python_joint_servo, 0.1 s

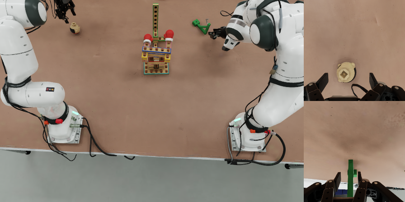R joints 34 27 -21 -127 131 149 38, 610 -356 66, 59 46 -67, -60 80 1, 41. L joints 3 38 5 -85 -11 105 116, 627 572 119, -27 -19 -94, -94 25 22, 89. Camera -307 -3 1138, 36 2 -93, 5 -100 -1
right.servo_j([0.601, 0.473, -0.374, -2.209, 2.294, 2.596, 0.670])
right.gripper.move(0.041)
left.servo_j([0.051, 0.656, 0.079, -1.484, -0.195, 1.837, 2.018])
left.gripper.move(0.089)

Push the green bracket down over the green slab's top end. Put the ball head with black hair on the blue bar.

right.servo_j([0.610, 0.470, -0.377, -2.217, 2.300, 2.615, 0.655])
right.gripper.move(0.042)
left.servo_j([0.072, 0.810, 0.089, -1.274, -0.191, 1.734, 1.954])
